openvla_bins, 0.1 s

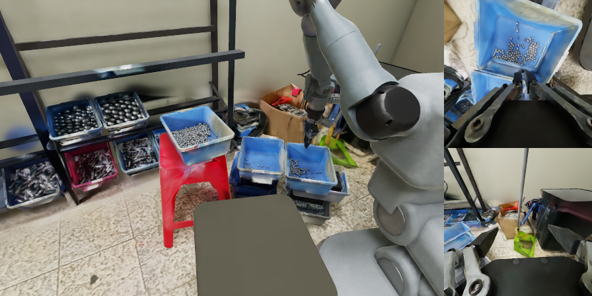R 821 -200 1056, -41 -28 87, 91 -25 34, 101. L 371 -9 1069, 0 81 59, 9 59 -80, 7. Camera 984, 0 -81 -59

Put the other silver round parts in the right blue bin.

128 128 128 128 128 128 255 137 143 142 128 130 129 0
